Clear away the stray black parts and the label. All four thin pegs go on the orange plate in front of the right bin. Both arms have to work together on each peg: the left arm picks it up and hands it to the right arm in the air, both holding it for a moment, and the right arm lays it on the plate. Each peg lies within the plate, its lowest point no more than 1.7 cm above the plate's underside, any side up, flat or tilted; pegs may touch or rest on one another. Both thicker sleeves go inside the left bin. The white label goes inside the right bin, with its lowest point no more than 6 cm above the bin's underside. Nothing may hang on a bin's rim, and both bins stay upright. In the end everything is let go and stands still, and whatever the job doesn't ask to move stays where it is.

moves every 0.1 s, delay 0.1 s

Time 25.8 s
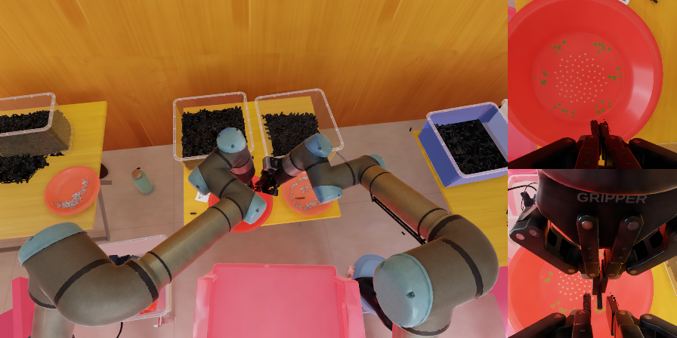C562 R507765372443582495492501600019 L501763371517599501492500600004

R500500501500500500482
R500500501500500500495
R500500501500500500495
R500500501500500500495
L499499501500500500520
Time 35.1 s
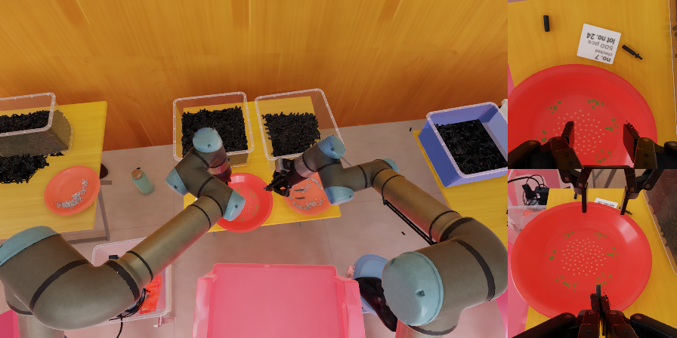C562 R520767372444582495492501600004 L476767372510599500505500600062

R576513501501500494496 L434522502501513507500
R576515501501500492496 L443519501500511506500
R567515501501500491496 L461512501500507504500
R559513501501500490496 L473509501500505503500
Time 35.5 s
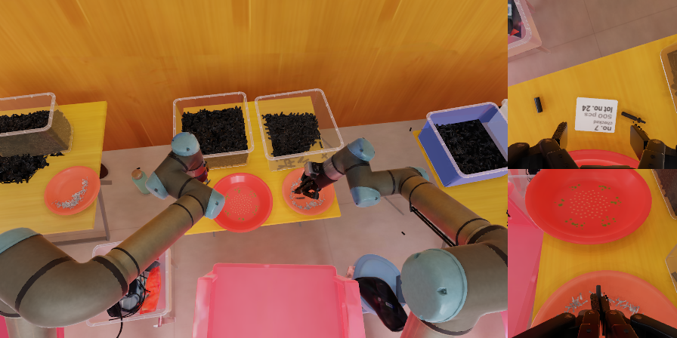C562 R551774372451587495492501600004 L452776373502600500521500598070

R539509500501500493496 L488504500500502502500
R527506501501500495496 L494502500
R511501501
R505499500
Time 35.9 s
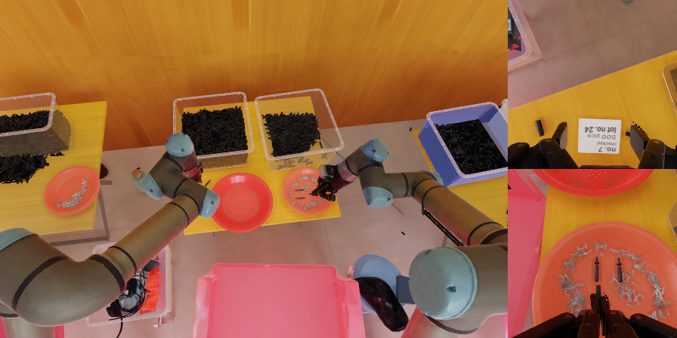C562 R561777372458591496492501600004 L449777373500600500523500597070

hold
hold
hold
hold
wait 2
